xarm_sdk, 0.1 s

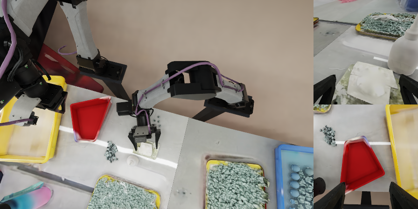R 245 -310 243, 35 1 -94, 2 -100 0, 56. L 287 -3 37, 89 34 -30, 35 -94 -3, 81. Camera 268 38 745, -23 -6 -97, -26 97 0
right.set_servo_cartesian([244.6, -309.5, 242.8, -179.8, -20.4, 1.1])
right.set_gripper_position(527)
left.set_servo_cartesian([287.0, -2.8, 37.0, -174.5, -72.6, 15.2])
left.set_gripper_position(768)

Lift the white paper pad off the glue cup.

right.set_servo_cartesian([232.9, -291.3, 210.9, -179.9, -18.3, -1.9])
right.set_gripper_position(478)
left.set_servo_cartesian([290.9, -7.7, 32.4, -180.4, -72.6, 20.8])
left.set_gripper_position(758)
